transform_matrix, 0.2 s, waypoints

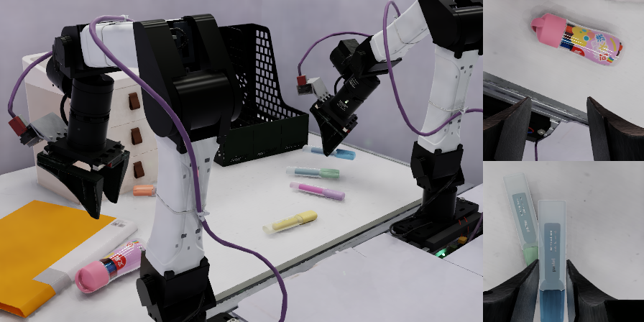R 314 -338 64, 54 24 -81, 41 -91 0, 24. L 229 289 152, 20 11 -97, 50 -87 0, 53. Camera -589 723 580, 69 -62 -37, -66 -75 0
right matrix: 0.739 0.409 0.535 0.314 0.329 -0.912 0.244 -0.338 0.588 -0.004 -0.809 0.064; gripper: 0.024
left matrix: 0.843 0.502 0.196 0.229 0.490 -0.865 0.109 0.289 0.225 0.004 -0.974 0.152; gripper: 0.053

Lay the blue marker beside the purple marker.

right matrix: 0.760 0.350 0.548 0.290 0.288 -0.937 0.199 -0.322 0.583 0.007 -0.813 0.059; gripper: 0.000
left matrix: 0.842 0.502 0.196 0.229 0.490 -0.865 0.109 0.289 0.225 0.004 -0.974 0.152; gripper: 0.052
